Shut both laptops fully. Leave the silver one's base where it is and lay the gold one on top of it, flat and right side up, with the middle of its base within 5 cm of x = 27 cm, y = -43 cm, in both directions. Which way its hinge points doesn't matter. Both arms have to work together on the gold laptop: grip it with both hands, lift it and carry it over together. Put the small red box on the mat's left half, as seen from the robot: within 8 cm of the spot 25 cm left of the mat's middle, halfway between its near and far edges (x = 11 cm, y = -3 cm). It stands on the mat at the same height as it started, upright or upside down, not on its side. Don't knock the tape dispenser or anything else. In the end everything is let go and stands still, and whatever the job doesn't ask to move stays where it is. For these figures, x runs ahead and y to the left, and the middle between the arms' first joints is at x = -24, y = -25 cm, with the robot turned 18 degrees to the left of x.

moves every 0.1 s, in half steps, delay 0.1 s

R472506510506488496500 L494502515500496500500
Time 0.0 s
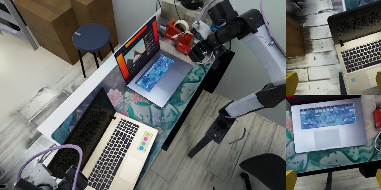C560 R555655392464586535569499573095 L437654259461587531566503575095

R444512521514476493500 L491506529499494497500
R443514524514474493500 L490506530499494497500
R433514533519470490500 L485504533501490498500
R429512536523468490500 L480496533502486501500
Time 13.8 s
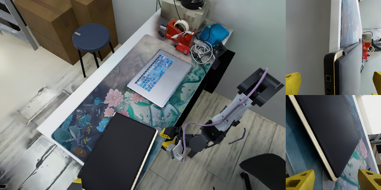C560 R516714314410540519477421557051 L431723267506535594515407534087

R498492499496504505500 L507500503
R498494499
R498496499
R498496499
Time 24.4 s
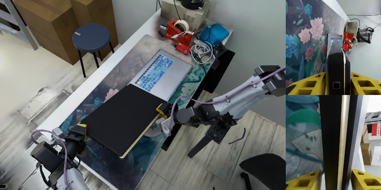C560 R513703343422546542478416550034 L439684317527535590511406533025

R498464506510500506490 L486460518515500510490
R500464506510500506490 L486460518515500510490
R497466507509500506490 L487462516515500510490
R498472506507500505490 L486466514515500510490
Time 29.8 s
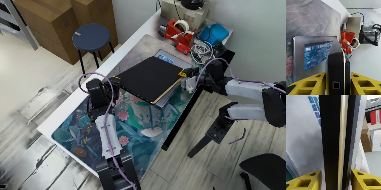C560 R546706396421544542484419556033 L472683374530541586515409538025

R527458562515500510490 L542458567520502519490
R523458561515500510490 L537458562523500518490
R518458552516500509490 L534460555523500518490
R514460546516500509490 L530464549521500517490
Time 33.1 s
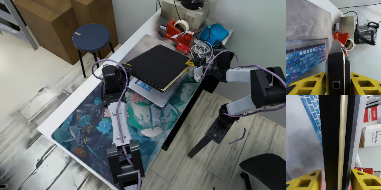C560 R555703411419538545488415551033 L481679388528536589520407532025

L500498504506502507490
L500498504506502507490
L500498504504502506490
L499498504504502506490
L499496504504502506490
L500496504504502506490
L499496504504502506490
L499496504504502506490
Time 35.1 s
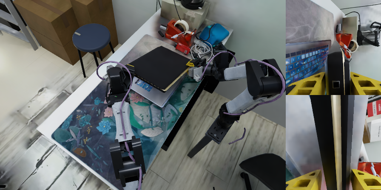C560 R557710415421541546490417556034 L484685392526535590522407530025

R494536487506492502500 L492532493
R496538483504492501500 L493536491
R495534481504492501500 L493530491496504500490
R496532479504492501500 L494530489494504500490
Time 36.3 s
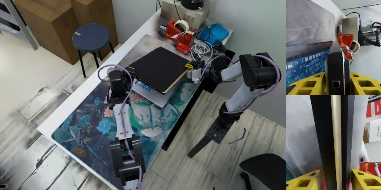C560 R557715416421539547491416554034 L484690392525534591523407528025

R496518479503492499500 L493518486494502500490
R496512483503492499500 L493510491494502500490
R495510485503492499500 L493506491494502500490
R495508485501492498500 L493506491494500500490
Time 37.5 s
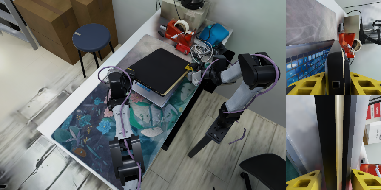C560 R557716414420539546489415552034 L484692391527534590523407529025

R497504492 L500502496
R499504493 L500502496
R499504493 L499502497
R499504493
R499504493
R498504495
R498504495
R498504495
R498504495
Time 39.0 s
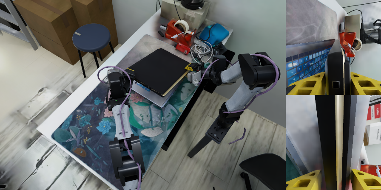C560 R557717414420539545488415552034 L484692391527535590524407529025

R499502497
R499502497
R499502497
R499502497
R499502497
R498498495497498501519 L499502497
R497494490497498501519 L497500497496498499490
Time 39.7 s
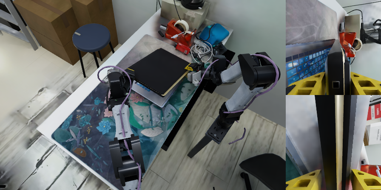C560 R556716413418538543488415552037 L484692391527535589524407529025

R514498493500506496511
R540516501496520488500 L499500497494498498490
R561516492490526487500 L497504497494498498490
R580518483484530487500 L497508497494498498490
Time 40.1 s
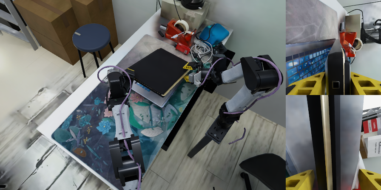C560 R553710406411532533489416552052 L484692391528536589523408530026

R588510484471534486500 L494522493500498496490
R588516484454538486500 L491534490503498493490
R571520490435538485500 L488554487509498488490
R558522502428540482500 L487562484512498486490
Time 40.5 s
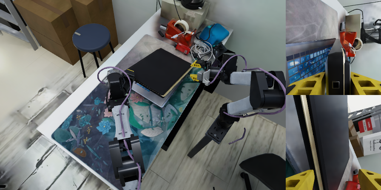C560 R560700403411528536496417556052 L483693390528535589522407529026

R545538505437536479500 L490552487509498488490
R543554511434538478500 L489552489509498488490
R542564515434540478500 L490552494509498488490
R542560523439540475500 L490554494511498489490
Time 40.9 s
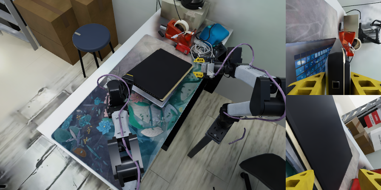C560 R561692402411532532502433574052 L483699387529529591518405525026

R545564533440540472500 L488552497511498489490
R546574536441540470500 L487550499511498489490
R547578538444540469500 L487550499511498489490
R548582532455538467500 L489544500508498490490
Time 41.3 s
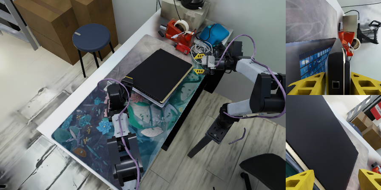C560 R561689404411536529507448585052 L482702387530526592516404522026

R546582531456538465500 L491538501506498491490
R547582534454538464500 L490532503505498493490
R548580541451538465500 L490532503505498493490
R550582537458536464500 L491532501505498493490
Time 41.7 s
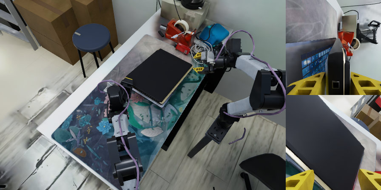C560 R561689406412539527511461592052 L482703386530525592515404522026

R549584528465532462500 L493532501505498493490
R548584521474530462500 L493528501505498493490
R548582521479528461500 L495520502
R549580522483526463500 L496512500
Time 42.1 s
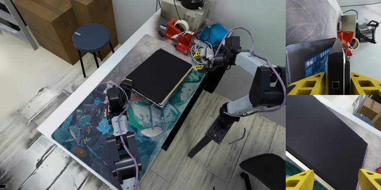C560 R561690407413541526514468594052 L481705386531523592513403519026

R549580522483526461500 L497506501
R548574521486524464500
R542562519490520466500
R539552516493518469500
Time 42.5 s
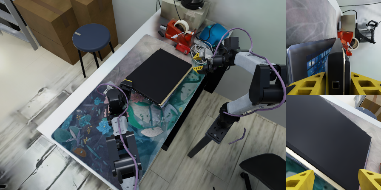C560 R562694407415546527515473595052 L481706386531522593513403518026

R532544513496514473500
R526534510499512476500
R522528509499510480500 L497502503
R517522507500508483500 L495502502
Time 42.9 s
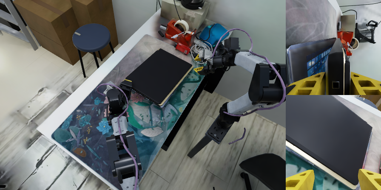C560 R565698408420553529518475595052 L481706386531522593513403519026

R512514507501506487500 L495502502
R509508506501502492500 L495500502
R503502503 L495502502
L495500502
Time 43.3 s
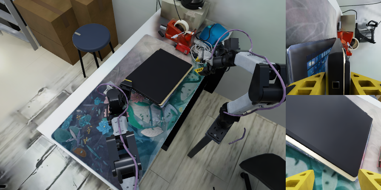C560 R567700409424557531518473595052 L481706386531522593513403519026

L495500502
R497496501 L495500502
R497496501 L495500502
R497496501 L495500502
R497496501 L496500500
R499496502 L496500500
R499496502 L496500500
R499496502 L496500500
R497494501 L496500500
R499494502 L496500500
R499494502 L496502500
R497496501 L497502501
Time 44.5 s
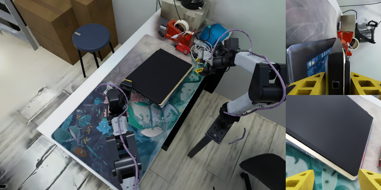C560 R567701409424558531518473595052 L481706386531522593513403519026

hold
hold
L496500500
R495500524491510496491 L503500510487494512540
R491500548482518491491 L509498516476490523540
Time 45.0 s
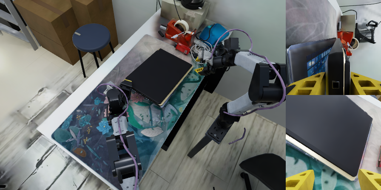C560 R567700409424557531518474595050 L481707387529523593513403520029

R490502578474528485495 L514504519470492533540
R500500500500500500500 L500500500500500500513
R500500500500500500500 L500500500500500500509
R500504483 L506508496
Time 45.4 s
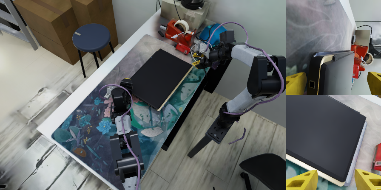C560 R565699416426560530521479595044 L478714388513536592511407534075

R494496504 L507510494498510499500
R497498503 L511510494499514497500
L514510493499518497500
L514510493499518497500
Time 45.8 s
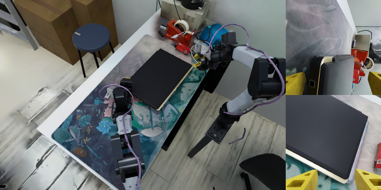C560 R565699415426560530521478595044 L478714388508536593511407535076

L514510493499518497500
L514510493499520497500
L514510493499520497500
L516510493499520497500
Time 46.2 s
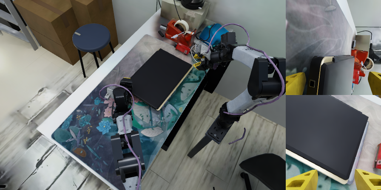C560 R565699415426560530521478595044 L478714388508536593511407535076

L516510493499518497500
L514510493498516495500
L513510494498514495500
L513510494498512495500
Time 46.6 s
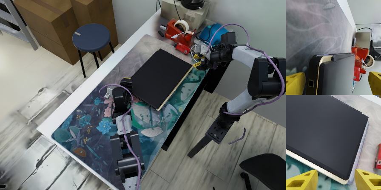C560 R565699415426560530521478595044 L478714388512536593513407534076

L512510496498508495500
L512508498498506495500
L512508498
L511508500
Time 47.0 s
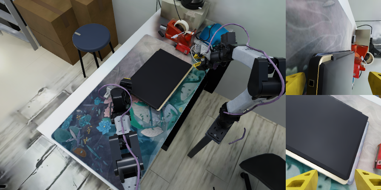C560 R565699415426560530521478595044 L478714387514536592513407534076

L509508499
L509508499
R497500529490510494500 L512504503487498510500
R492500557479522487500 L515502506478494523500
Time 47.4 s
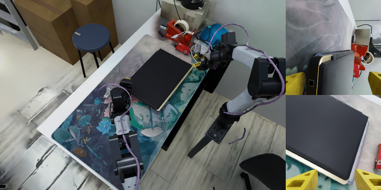C560 R565699415426560530521479595044 L478714387515536592513407535076

R491500581473530483500 L515506506474492533500
R496506585467534480500 L514508503473490541500
R503512562468532483500 L508506501478490539500
R505518558468532483500 L503508499478490539500
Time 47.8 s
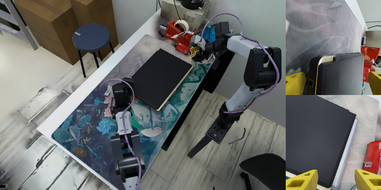C560 R562697429433567532529484594044 L478715388508548588521413545076

R505522558465532484500 L499510497478490539500
R503518562467530485500 L499512497477492536500
R501522567468528483500 L483514493480492535500
R503528564468528483500 L468514487480492533500
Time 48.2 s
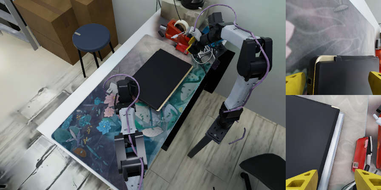C560 R560697443443576531541494591044 L479717389498558582533423555076

R501530561468526483500 L458514485482492534500
R502540559469526485500 L439508480484490530500
R503544557469524485500 L432500477486492525500
R502548559471522486500 L430494476489494522500
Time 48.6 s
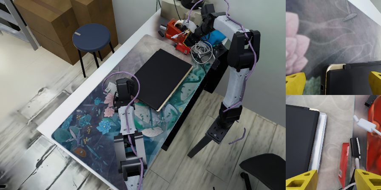C560 R558700455450581529549500587044 L472719387489562578539431561076

R506540535477518488500 L454492481491496516500
R509532504480512490500 L463478468488500513500
R514520482484508491500 L469464453483504510500
R510510485490504494500 L463452436477508508500
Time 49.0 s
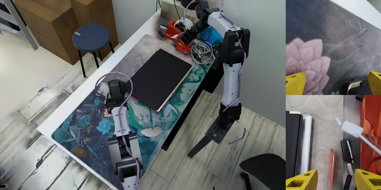C560 R558704462455586525556505583044 L462720383484566573542437566076

R507508492493504495500 L469448442483506506500
R507510492494502498500 L475434438485508505500
R506510496 L488420439489512506500
R503508497 L494410433489516506500
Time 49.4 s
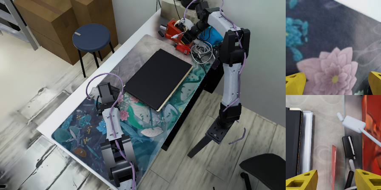C560 R559704461456587524556506582044 L453720372483576562542448575076

R503508497 L502412453495514507500
R503506499 L504416448495514507500
R503506499 L508426436493512506500
R503506499 L512432421490514504500
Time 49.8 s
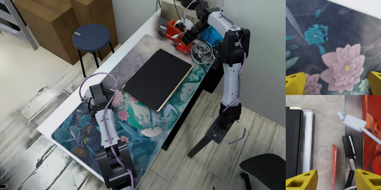C560 R559705461457587523557506582044 L449714363484580558544453577076

R503504499 L511432440496512505500
R501504498 L507428440497512507500
L508430436495512507500
L510434422491512505500
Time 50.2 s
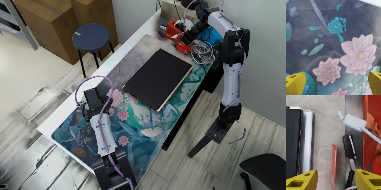C560 R559705461457587523557506582044 L448711352486585551546460579076

L512436438496512505500
L511436435495512507500
L510438431493512506500
L511440418491514505500
